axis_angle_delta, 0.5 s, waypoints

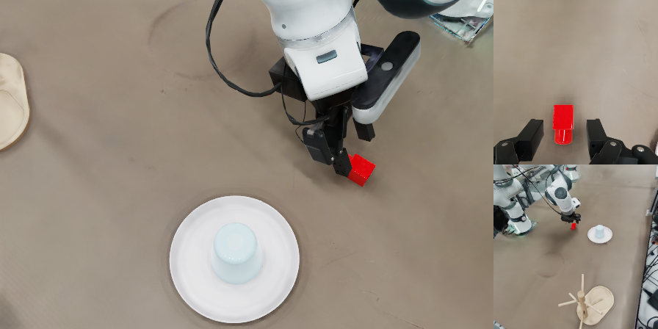R 439 129 72, -12 42 -90, 98 22 -3, 48. Camera 760 255 636, -30 -34 -89, -74 67 -1

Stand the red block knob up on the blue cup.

position: -1.0 1.2 -4.9; rotation: -0.18 -0.90 -0.40 1.6; gripper: 4.8
